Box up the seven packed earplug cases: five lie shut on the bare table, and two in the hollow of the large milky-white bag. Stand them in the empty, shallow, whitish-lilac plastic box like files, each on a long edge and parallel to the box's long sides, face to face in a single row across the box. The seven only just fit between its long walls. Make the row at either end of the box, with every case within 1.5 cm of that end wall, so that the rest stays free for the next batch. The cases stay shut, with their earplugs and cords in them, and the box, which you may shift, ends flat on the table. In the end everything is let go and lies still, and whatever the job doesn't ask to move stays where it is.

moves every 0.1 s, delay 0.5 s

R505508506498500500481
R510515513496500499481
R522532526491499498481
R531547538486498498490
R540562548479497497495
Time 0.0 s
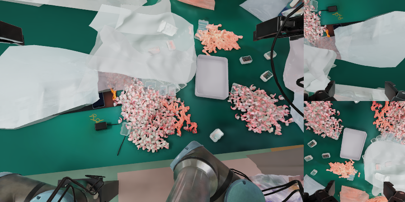C569 R575588325495588547400498492088 L420587316496588547400499493087

R546572556474497496500
R549579560468496495500
R551583562464496494500
R551586562461495493500
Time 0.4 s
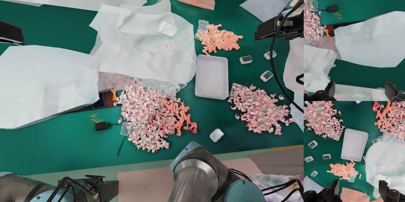C569 R578593329495590543400498492068 L420587316496588547400499493087

R551588562459495493500
R550590560458495492500
R549591559457494492500
R548593557458494493500
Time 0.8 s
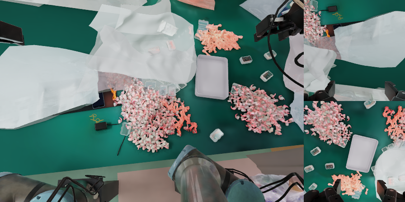C569 R589610343497598521401500490069 L420587316496588547400499493087

R546594556458494493500
R543595552461495493500
R540595548463495494500
R534591541468496494500
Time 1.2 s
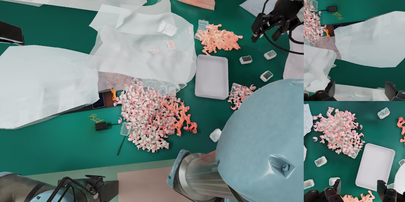C569 R602631357503599486401501486069 L420587316496588547400499493087

R529586534473497495500
R521576525479497496500
R516567518483498497500
R510553512488498498500
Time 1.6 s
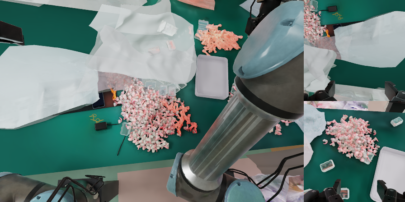C569 R613653371510588454402501481069 L420587316496588547400499493087

R506542507491499499500
R503528504495499499500
R501517502497500500500
R500510501
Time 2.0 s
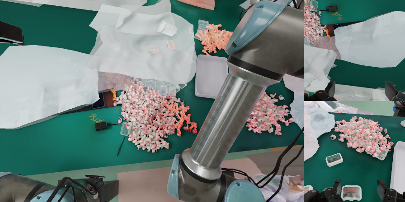C569 R620674379515575435403500478069 L420587316496588547400499493087

R500505501
R500503501
R500502500
hold
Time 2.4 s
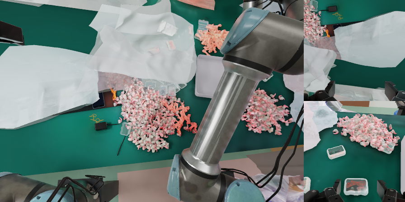C569 R621682380516571432403500477069 L420587316496588547400499493087

hold
R502505499
R503509499
R504515498
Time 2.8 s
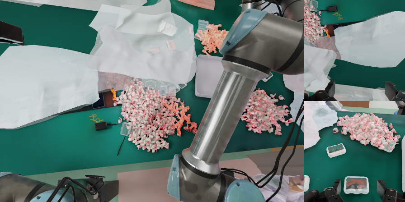C569 R621683381516571431403500477069 L420587316496588547400499493087

R504520498
R503519498
R502516498
R502511499
R501506499
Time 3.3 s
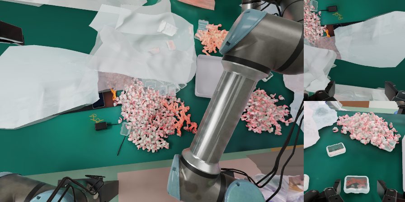C569 R621684381516571431403500477069 L420587316496588547400499493087

R501503499
hold
hold
R501500500500500500460
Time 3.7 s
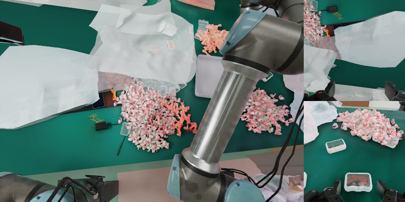C569 R622689380516571431403500477069 L420587316496588547400499493087

R500500500500500500460
R500499500500500500460
hold
R500499500500500500460
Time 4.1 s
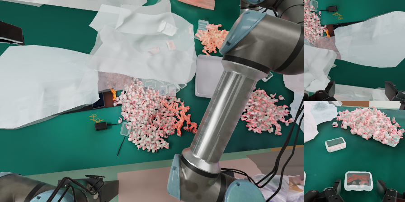C569 R622690380516571431403500477069 L420587316496588547400499493087

R500499500500500500460
R500499500500500500460
R500499500500500499460
R500493500
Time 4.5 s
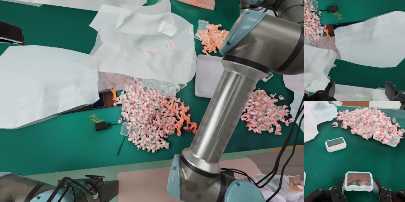C569 R622690380516571431403500477054 L420587316496588547400499493087

R500486501
R495475500505496505490
R491465500510492509490
R478460497518484518490
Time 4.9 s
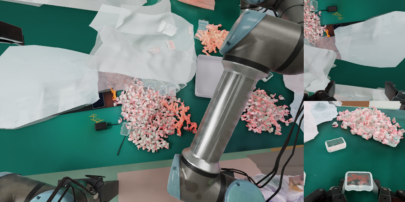C569 R622690380516571431403500477054 L420587316496588547400499493087

R466457494525478525490
R456462491530473530490
R449466490534470533490
R446474489536469535490
R444479489538468536490
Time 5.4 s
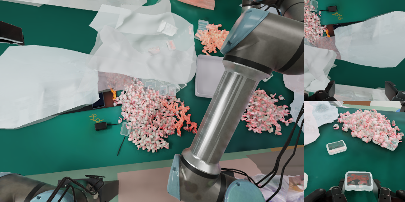C569 R620682380515576437404495471054 L420587316496588547400499493087

R443483489538467536490
R443486489539467536490
R442489489539467536490
R441491488539467537490
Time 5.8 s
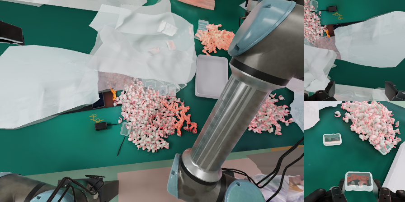C569 R608674377503592462417481447054 L420587316496588547400499493087

R440494488538468536490
R440496488537469535490
R443500488534472532490
R445503488531475529490
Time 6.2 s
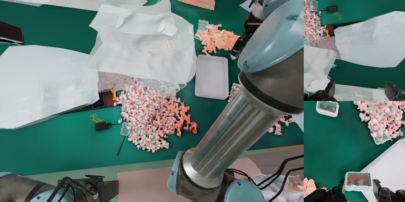C569 R596671375482597487439478424054 L420587316496588547400499493087

R453508490526479524490
R460511491521483519490
R471513493516488514490
R480515495511491510490
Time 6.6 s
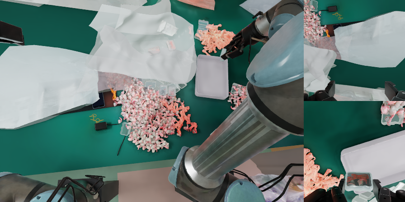C569 R582670372454588507467490406054 L420587316496588547400499493087

R488511497507495507490
R493508499504497504490
R496505499502499502490
R498503500
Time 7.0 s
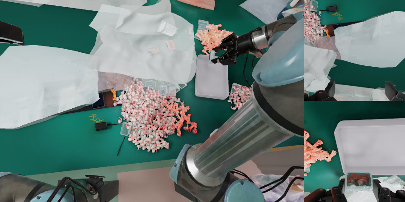C569 R571672369436575514485505401054 L420587316496588547400499493087

R499502500
hold
hold
hold
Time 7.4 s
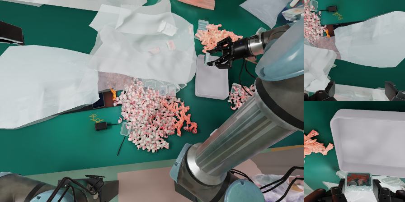C569 R568675368431571516488510401054 L420587316496588547400499493087

hold
hold
hold
R498505503
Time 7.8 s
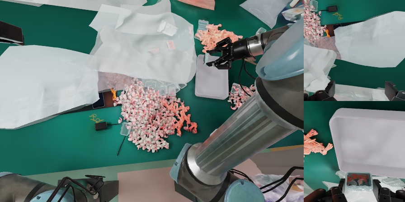C569 R568675368431571516488511401054 L420587316496588547400499493087

R496511506
R494521508
R492528509
R491527507
R491524505
R491518503
R492512502
R494507502
R496504501
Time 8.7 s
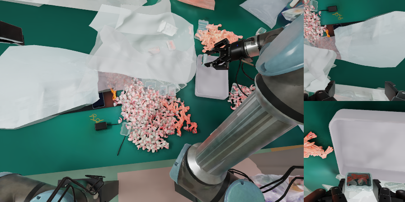C569 R566681370431571516488511401054 L420587316496588547400499493087

R497502501
R498501500
hold
hold
